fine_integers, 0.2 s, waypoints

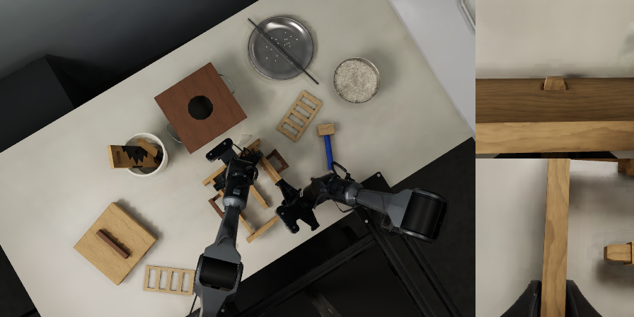R 152 -56 42, -5 47 -88, 99 12 1, 13. L 326 -2 21, 9 -2 -100, 11 -99 3, 16. Camera 247 52 1331, 8 -5 -100, -52 -86 0
15211,-5592,4197,-18160,-20607,-4629,1297,32610,-206,2135,31117,1783,1339,1568

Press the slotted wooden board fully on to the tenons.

15016,-5655,3998,-18170,-20588,-4549,1265,32606,-209,2135,31122,1768,1349,20
